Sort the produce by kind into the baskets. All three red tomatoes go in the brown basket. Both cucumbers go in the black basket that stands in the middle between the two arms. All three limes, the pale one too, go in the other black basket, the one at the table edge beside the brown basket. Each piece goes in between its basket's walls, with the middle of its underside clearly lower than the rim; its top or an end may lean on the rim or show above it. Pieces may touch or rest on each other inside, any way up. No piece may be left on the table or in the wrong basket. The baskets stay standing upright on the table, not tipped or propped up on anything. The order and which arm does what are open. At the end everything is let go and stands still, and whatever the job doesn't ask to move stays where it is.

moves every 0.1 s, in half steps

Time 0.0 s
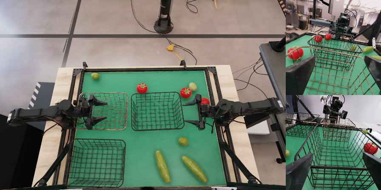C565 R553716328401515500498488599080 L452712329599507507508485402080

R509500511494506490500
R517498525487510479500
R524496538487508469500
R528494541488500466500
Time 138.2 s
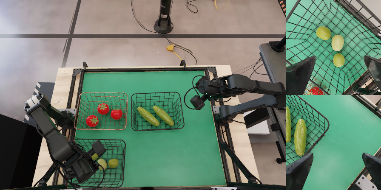C565 R569699347469589534572499569079 L441711264513599493423505436079

done
